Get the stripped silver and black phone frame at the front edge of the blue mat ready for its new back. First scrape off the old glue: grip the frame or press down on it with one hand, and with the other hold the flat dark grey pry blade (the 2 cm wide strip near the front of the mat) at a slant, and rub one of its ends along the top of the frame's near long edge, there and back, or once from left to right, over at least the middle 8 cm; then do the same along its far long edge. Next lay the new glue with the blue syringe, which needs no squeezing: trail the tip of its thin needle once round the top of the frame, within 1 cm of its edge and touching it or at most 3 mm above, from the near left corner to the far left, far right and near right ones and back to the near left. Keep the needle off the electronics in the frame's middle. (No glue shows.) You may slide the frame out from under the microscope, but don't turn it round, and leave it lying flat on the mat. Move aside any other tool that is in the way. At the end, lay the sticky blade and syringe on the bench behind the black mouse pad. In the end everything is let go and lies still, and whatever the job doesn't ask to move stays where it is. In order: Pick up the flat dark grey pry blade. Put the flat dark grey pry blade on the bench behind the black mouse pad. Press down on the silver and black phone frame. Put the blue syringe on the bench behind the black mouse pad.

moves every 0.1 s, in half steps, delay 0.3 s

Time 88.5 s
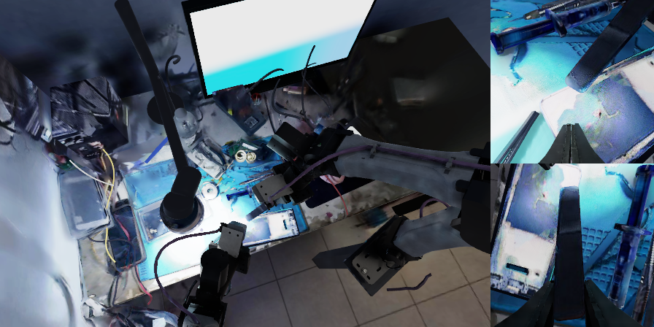C569 R520676290466591478451503587020 L497690272537556574593483467000

R509526499499498497490 L488556458473498506500
R514532497498498495490 L489556459473500506500
R523526497498498495490 L489556459473500506500
R529520499 L489556459473500506500
R539516499 L488556458473498506500
R547514502502500496490 L488556458473498506500
R556512502 L488556458473498506500
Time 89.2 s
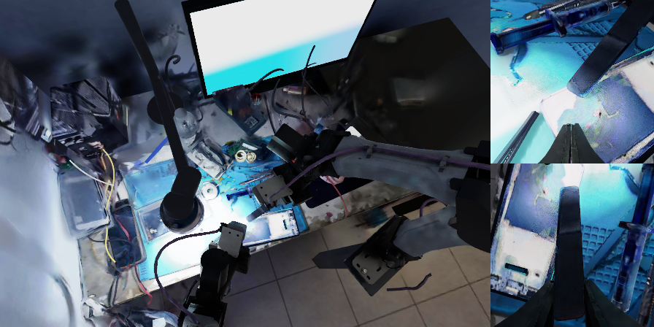C569 R521678290466591477451504587020 L497690272537556574593483467000

R558512501 L489556459473500506500
R561512500502498496490 L489556459473500506500
R564512499502498496490 L489556459473500506500
R564512497 L489556459473498506500
R561510494502498496490 L488556458473498506500
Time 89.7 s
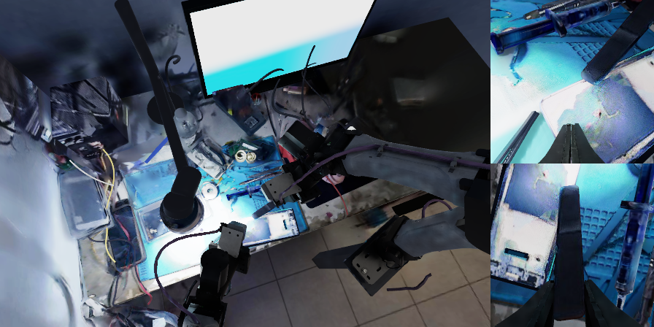C569 R527679292463590478453502588020 L497690272537556574593483467000

R560510491 L488556458473498506500
R560510491 L489556459473500506500
R560510493499496497490 L489556459473500506500
R560510491 L489556459473500506500
R557510487499496497490 L489556459473500506500
